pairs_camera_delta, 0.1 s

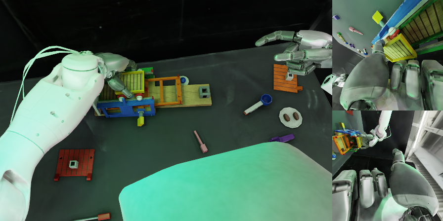R 246 -131 595, -96 27 2, 12 52 -85, 82, tips -59 -49 200, -58 -147 200, -25 -78 97, -5 -81 92, 14 -86 82. L -118 -83 791, 22 44 87, -1 -89 46, 76, tips -57 53 198, -58 143 198, -27 76 99, -5 78 94, 13 84 84. Camera 799, 0 -42 -91

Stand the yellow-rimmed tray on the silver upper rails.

R: position x=+0 y=+0 z=+0 grip=+2 thumb thumb_x=+0 thumb_y=+0 thumb_z=+0 index index_x=+0 index_y=+1 index_z=+0 middle middle_x=+0 middle_y=+0 middle_z=+0 | L: position x=+0 y=+0 z=+0 rotation rx=+0.0 ry=+0.0 rz=+0.0 grip=-1 thumb thumb_x=+0 thumb_y=+0 thumb_z=+0 little little_x=+0 little_y=+0 little_z=+0
